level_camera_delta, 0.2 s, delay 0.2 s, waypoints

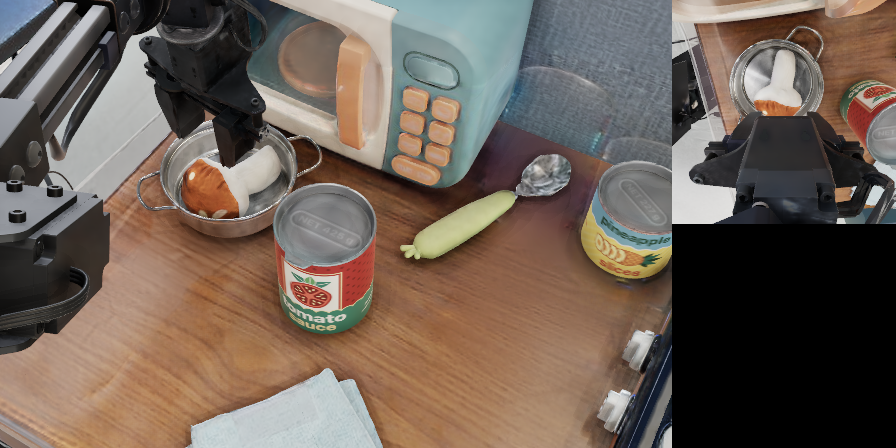R -83 429 406, 3 100 4, 79 0 -62, 39. Camera 520, 0 79 61, 100 0 0

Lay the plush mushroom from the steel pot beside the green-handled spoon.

R514522520497514502499
